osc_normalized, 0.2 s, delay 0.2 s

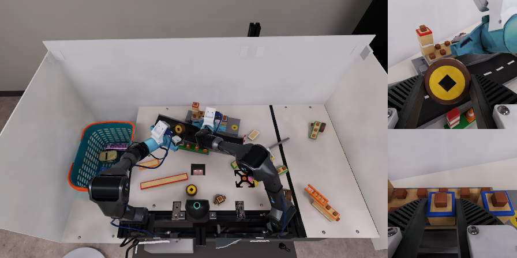R 483 -38 91, 84 -20 -50, -23 -97 -1, 31. L 371 126 151, 68 -65 -34, -70 -72 -2, 51. Camera -196 35 1006, 56 2 -83, 0 -100 -2

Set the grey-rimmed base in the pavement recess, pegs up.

[-0.002, -0.001, 0.000, 0.000, 0.000, 0.000, 1.00, 0.000, 0.000, 0.000, 0.000, 0.000, 0.000, 0.76]
